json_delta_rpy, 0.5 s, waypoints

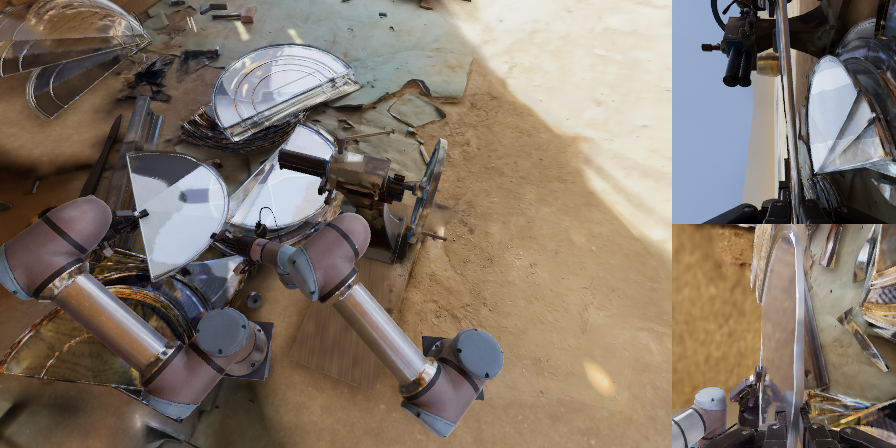R 353 473 268, 29 93 -23, -8 -22 -97, 12. L 431 754 258, 65 -75 -7, -4 6 -100, 6. Camera -185 34 1357, 50 2 -87, 8 -100 2

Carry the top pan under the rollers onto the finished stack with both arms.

{"right": {"position": {"x": -0.7, "y": 1.7, "z": -0.3}, "rotation": {"roll": 0.0, "pitch": 0.0, "yaw": 0.4}, "grip": 0.50}, "left": {"position": {"x": -1.3, "y": 2.6, "z": -1.0}, "rotation": {"roll": 0.0, "pitch": 0.0, "yaw": 0.2}, "grip": 0.00}}
